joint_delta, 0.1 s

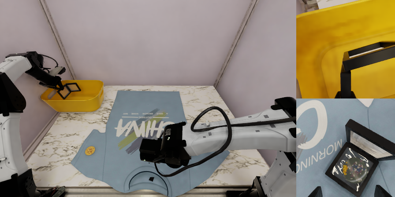R joints 77 108 75 -68 37 109, 169 -131 74, 55 -28 -79, -49 -87 -2, 59. L joints 19 137 134 -66 16 29, 530 537 129, 43 -13 -89, -23 -97 3, 9. Camera -85 -1 561, 77 -1 -64, 0 -100 1

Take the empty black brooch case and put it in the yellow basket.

R495501496490489497501 L482568545459437511495
